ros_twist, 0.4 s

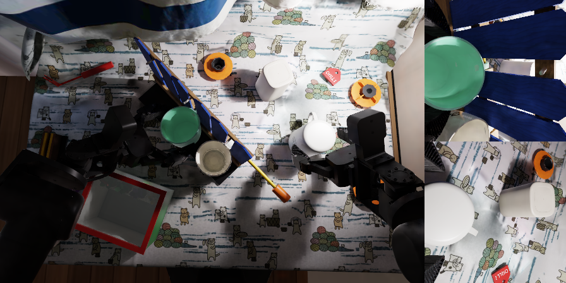R 263 -210 75, 52 21 -83, 37 -93 0, 105. L 280 103 87, 39 -72 -58, -84 -53 9, 94. Camera 157 24 691, 15 2 -99, 2 -100 -1

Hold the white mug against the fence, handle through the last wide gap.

right_twist: {linear: {x: 0.001, y: 0.000, z: 0.000}, angular: {x: -0.02, y: -0.01, z: 0.01}}
right_gripper: {position: 0.060}
left_twist: {linear: {x: 0.000, y: 0.000, z: 0.000}, angular: {x: 0.00, y: 0.00, z: 0.00}}
left_gripper: {position: 0.095}
